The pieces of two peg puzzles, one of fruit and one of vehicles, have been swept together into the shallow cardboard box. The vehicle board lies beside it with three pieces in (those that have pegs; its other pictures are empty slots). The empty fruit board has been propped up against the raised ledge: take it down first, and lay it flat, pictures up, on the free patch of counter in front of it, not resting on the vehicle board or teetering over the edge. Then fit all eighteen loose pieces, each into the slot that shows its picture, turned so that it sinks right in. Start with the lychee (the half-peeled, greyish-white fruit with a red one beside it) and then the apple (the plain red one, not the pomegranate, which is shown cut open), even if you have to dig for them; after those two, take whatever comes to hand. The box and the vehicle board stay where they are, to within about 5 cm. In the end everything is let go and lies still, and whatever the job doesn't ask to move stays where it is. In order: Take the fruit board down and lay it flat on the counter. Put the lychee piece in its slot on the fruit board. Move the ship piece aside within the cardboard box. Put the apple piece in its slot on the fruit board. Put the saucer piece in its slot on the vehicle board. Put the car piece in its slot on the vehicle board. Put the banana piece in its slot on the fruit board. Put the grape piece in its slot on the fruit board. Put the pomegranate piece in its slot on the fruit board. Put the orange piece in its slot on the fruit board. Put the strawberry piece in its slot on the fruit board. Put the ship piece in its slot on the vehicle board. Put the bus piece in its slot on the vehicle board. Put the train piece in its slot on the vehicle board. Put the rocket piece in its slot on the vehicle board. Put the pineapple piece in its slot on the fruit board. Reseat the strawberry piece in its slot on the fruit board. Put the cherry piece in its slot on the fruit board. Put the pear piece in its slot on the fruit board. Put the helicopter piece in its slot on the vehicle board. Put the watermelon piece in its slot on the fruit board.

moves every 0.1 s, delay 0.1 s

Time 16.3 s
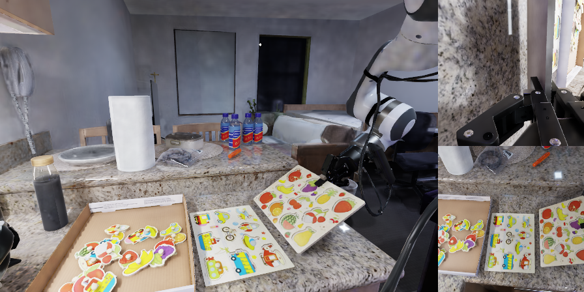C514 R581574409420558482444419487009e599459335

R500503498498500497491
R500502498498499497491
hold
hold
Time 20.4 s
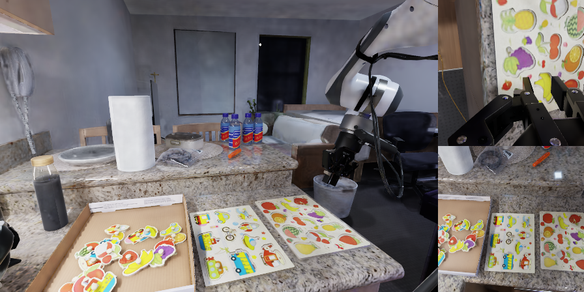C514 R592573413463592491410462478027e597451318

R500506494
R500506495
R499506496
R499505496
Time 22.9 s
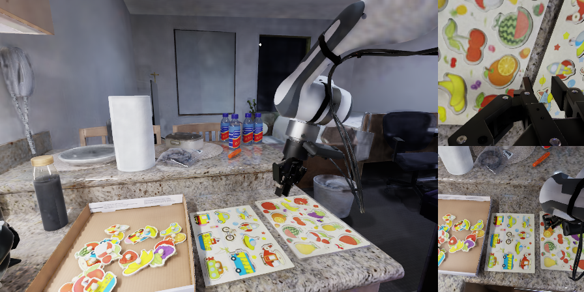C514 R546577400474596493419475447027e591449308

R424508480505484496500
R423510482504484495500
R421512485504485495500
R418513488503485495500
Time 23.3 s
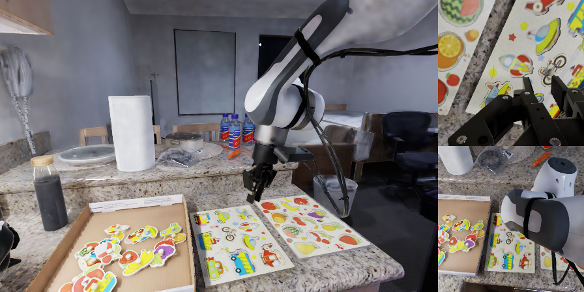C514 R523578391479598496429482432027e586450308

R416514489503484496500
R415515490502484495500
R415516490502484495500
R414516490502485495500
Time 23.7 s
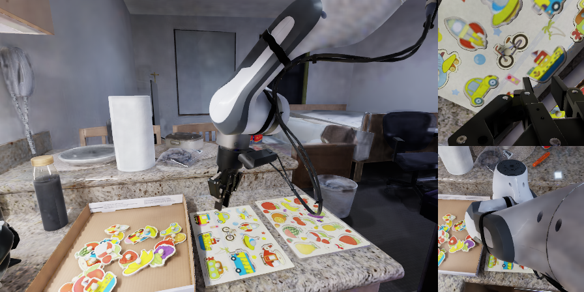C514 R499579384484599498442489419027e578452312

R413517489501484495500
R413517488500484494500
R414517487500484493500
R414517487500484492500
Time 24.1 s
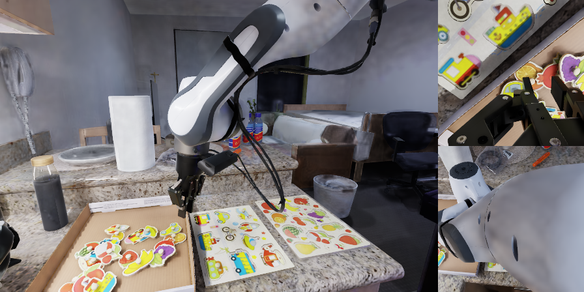C514 R475580378487599500457494410027e567457318

R414518487500484492500
R413519487500485492500
R417519489499485492500
R420520490499486492500
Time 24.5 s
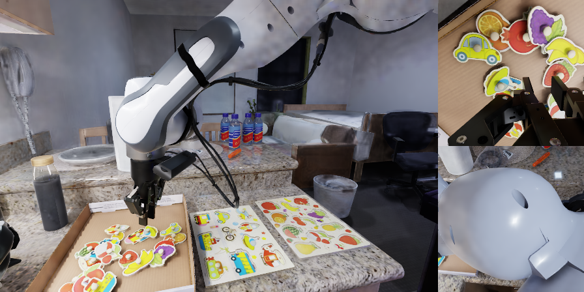C514 R451581372492600501473499404027e553466323

R431519493499488493500
R440519495499489493500
R456518498499492494500
R467516500499493495500
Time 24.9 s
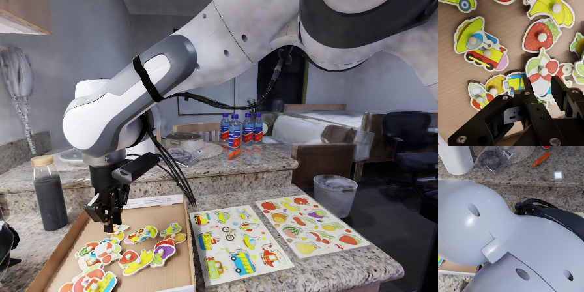C514 R432583368496600501484500401027e541478326

R480514502499495496500
R489512502499496496500
R494511501499497496500
R497510500499497497500
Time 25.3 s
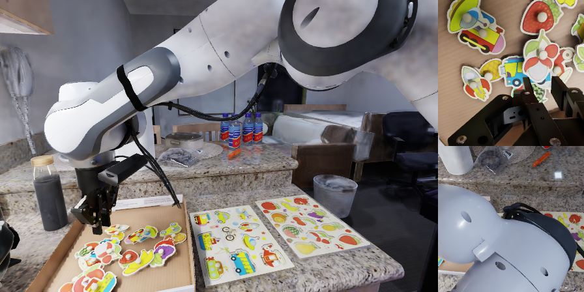C514 R426584368497600501486501401027e536485326

R498511499499497497500
R498511498499497497500
R497510499499497497500
R497506500
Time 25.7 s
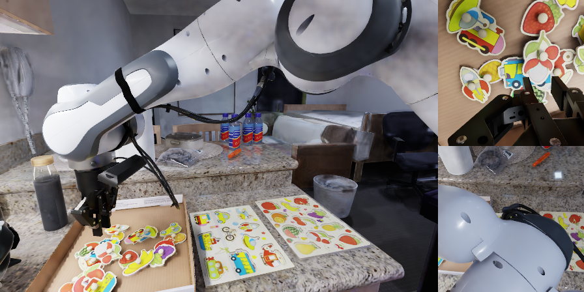C514 R426586368499600500488500401027e535486327

R497502502
R499499503
R500497502
R501497500
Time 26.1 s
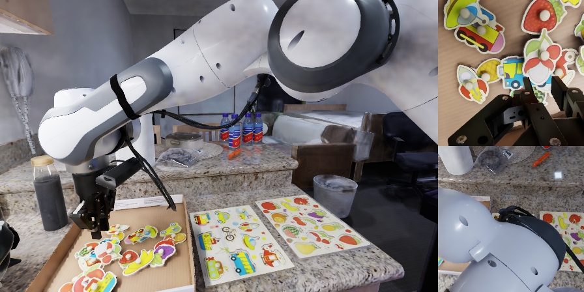C514 R425588368501600500489500401027e533489327

R501498499
R502500498
R502500498
R502500498
R502500499
R502500499
R502500499
R504502496502501502500
R506503494505501503500
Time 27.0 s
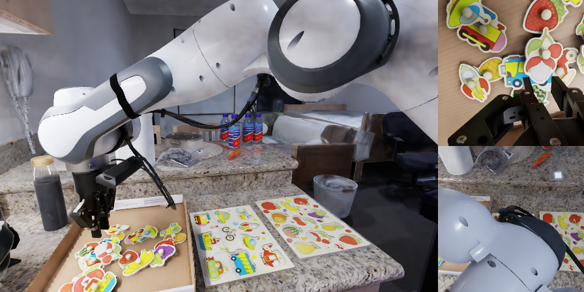C514 R425587369501600501489501401027e533488327

R511508490512501507500
R517510486519501510500
R521513485521501511500
R525514483520501510500
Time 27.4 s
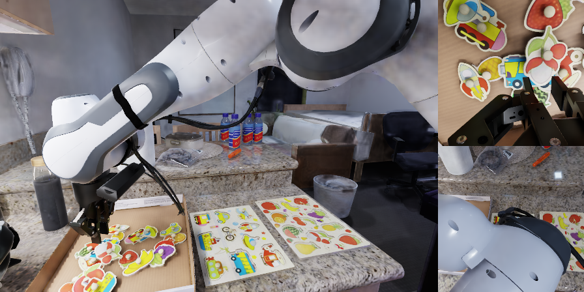C514 R425591367494599512489511401027e535484323

R522515488514501508500
R516516494508501506500
R510512498504501504500
R505508501503500503500
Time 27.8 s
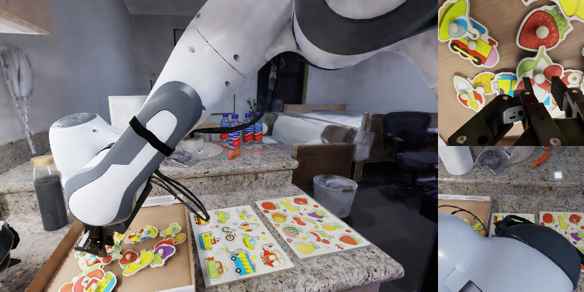C514 R430597364489596525488523404027e537479318

R501503501502500503500
R498500498502500503500
R498499497501500503500
R498499496501500503500
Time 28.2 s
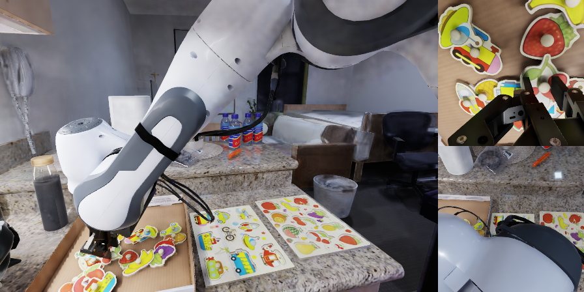C514 R431598365489596526487524404027e537479318

R498500497
R498500497
R499500497
R500499497
R501499497
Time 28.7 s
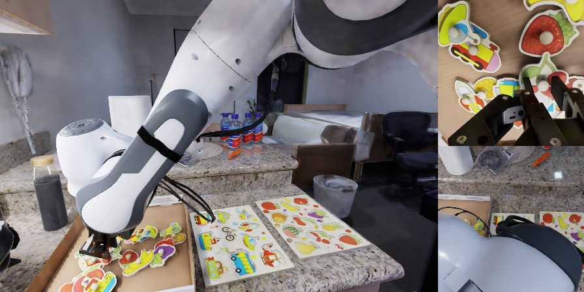C514 R430599365487595527487525404027e537478318

R501499498
R500499498
hold
hold
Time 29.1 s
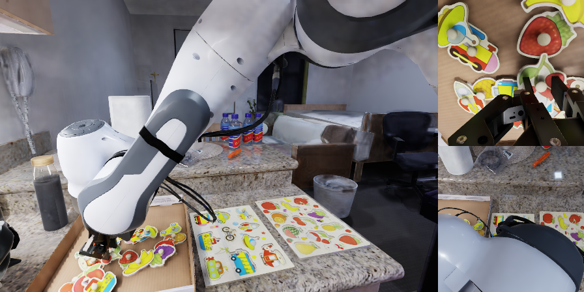C514 R431599365486595527487525404027e537478317

hold
hold
hold
R501500501500500500472
R501500501500500500472
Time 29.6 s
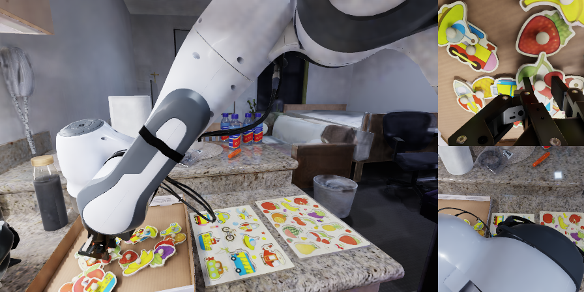C514 R430598364486595527487525404025e537478317

R501500501500500500476
R501500501500500500487
R500500501500500500487
R500500500500500500487
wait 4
R501496499
R501493498
R502486497498500499490
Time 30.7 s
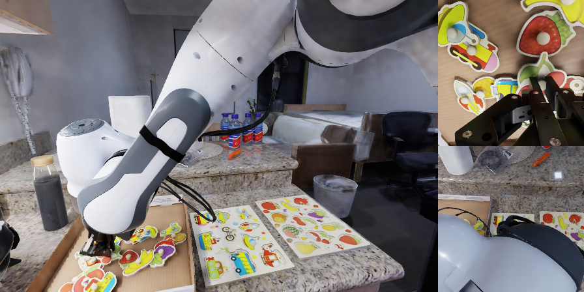C514 R431598364486595527487525404012e538478317

R503480495497500498490
R505479496493500495490
R505480496489500493490
R503482497486499492490
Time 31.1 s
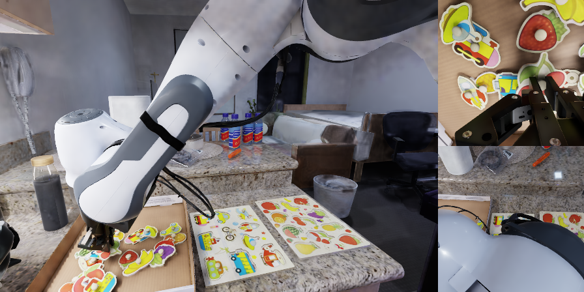C514 R431593363487596524486523404012e540476318

R499483498484498491490
R496485498483498491490
R493487497483498492490
R490493497486498494490
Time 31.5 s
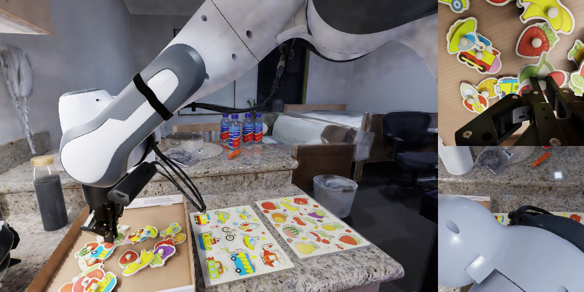C514 R434586363496599512487511402012e542475321

R488499497488498496490
R488504497491498497490
R488507496493498498490
R489507496495498499490
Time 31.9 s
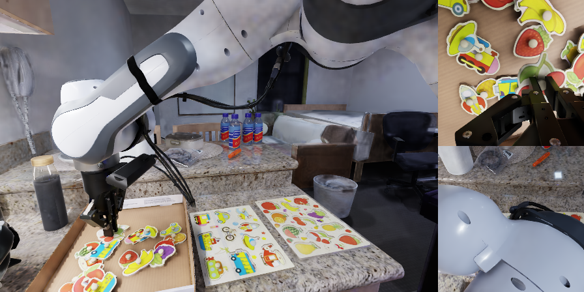C514 R434584364500600504487504401012e541477323

R490506496495498500490
R491505496496498500490
R491503498497498500490
R492500500
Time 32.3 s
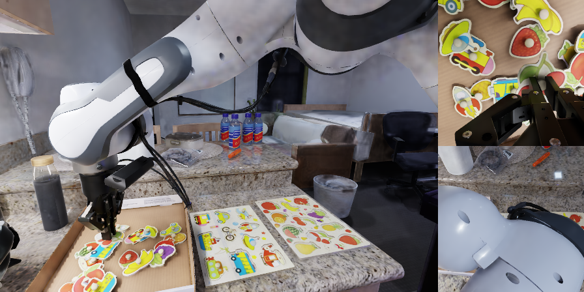C514 R433585362501600501488501401012e540479324

R494498500
R497497500
R499498500
hold
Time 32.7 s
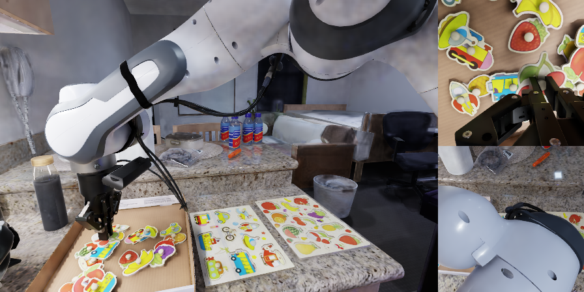C514 R431585363500600499489499401012e538481325

hold
hold
R502500501
R502500501
R502500501
R502500501
R502500501
R502500500
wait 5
R508499501
R515499502
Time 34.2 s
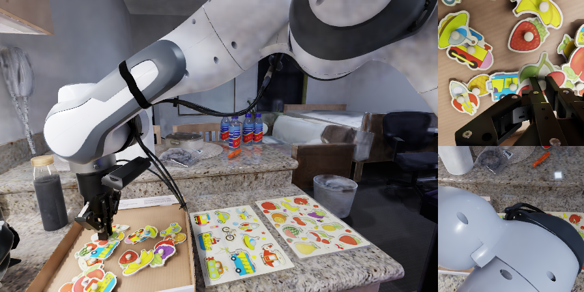C514 R431586363501600500489500401012e538480324

R533498505500499500490
R549497507
R568496510500497502490
R582495511500497502490
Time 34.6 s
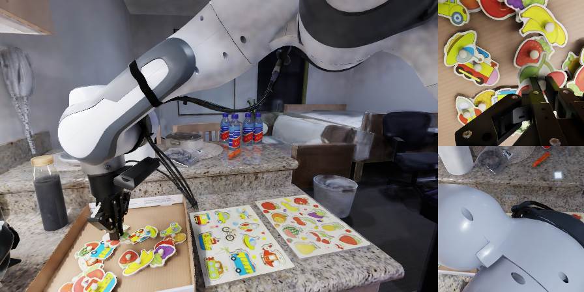C514 R440587364503600500489500401012e542476324

R591494509501496502490
R594494507501496502490
R594494504501496502490
R593494504501496503490
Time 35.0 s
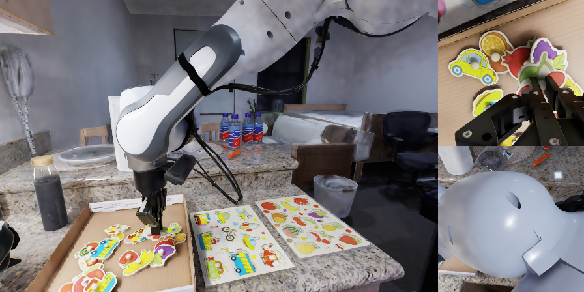C514 R464587370504600500491500400012e556465322

R592494505502496503490
R591494505502495503490
R590494506502495503490
R588494506502495503490
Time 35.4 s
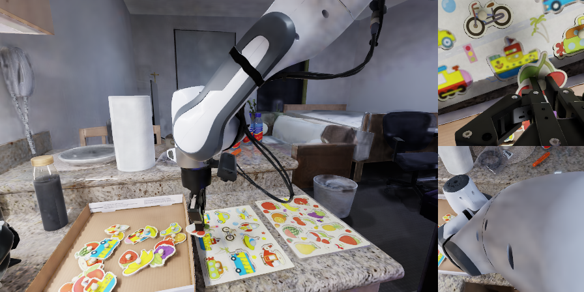C514 R492587373504600499494500400012e570456316

R587494507502496503490
R586494507503496502490
R585494508503495502490
R583495509503495503490
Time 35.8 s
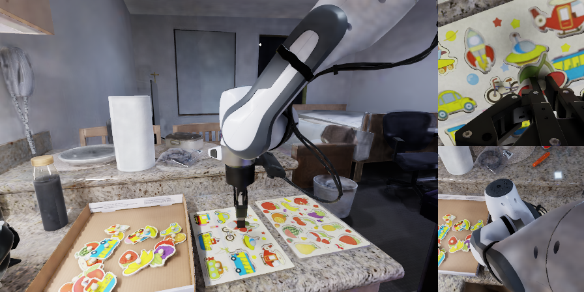C514 R519587376504600499496499400012e582451308

R583497510503495503490
R582499510504495503490
R582502511504495502490
R581505512504495501490
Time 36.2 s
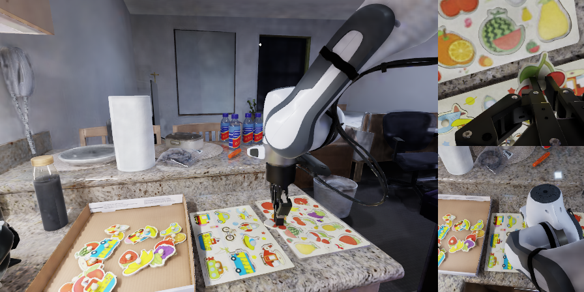C514 R545588379503600499499499400012e591448302

R574509512504494501490
R567513513504494500490
R550519511504495500490
R535524510504496500490
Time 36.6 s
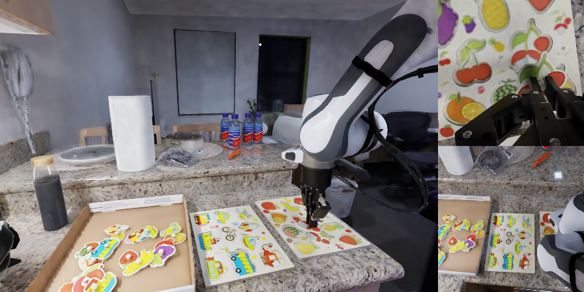C514 R568591382502600499501499400012e597448300

R518523508504496499490
R508521508503496499490
R503514509503496499490
R502508510503497499490
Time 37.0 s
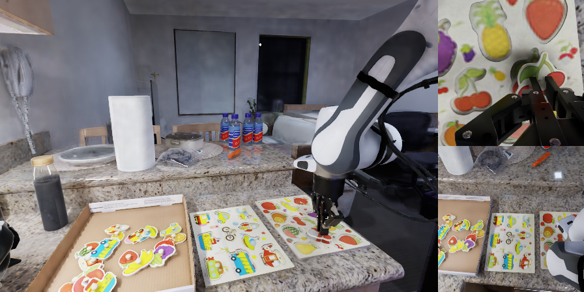C514 R574597381502600500502500400012e596448303

R501503510503497499490
R501501510503497499490
R501500510503497499490
R501500510503497499490
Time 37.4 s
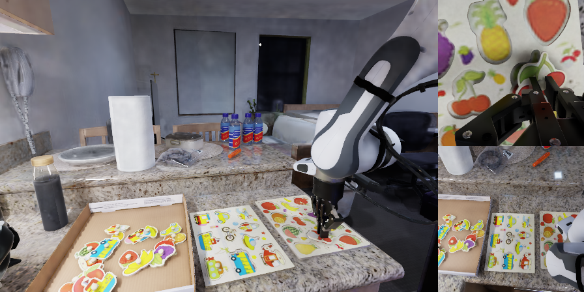C514 R575599382502600501502500400012e595449305

R501500508
R501500506
R500500504
R499500503
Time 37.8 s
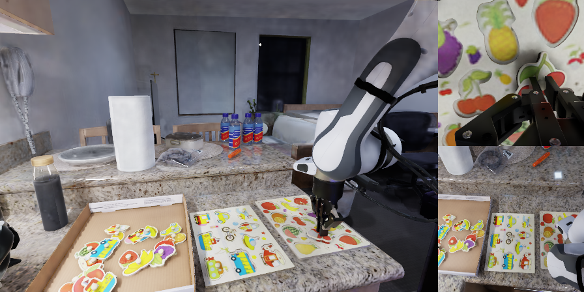C514 R575599383503600503504503400012e595449306

R499500502
hold
hold
hold
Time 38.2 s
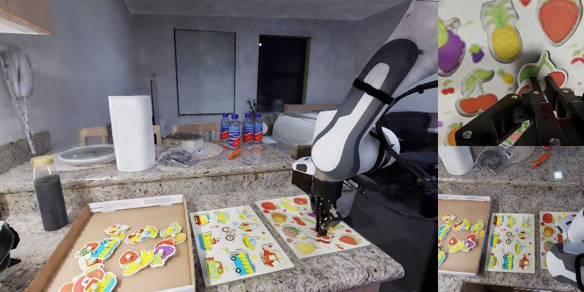C514 R575599384503600503505503400012e594449306

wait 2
R499500498501500502490
R499501496502499503490
R499501496502499503490
R499502494501500503490
R500501494
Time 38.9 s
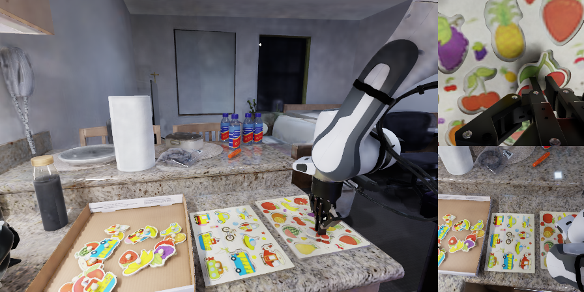C514 R575599385502600505507504400012e594449306

R500501494
R500501495
R500501494
R500500495
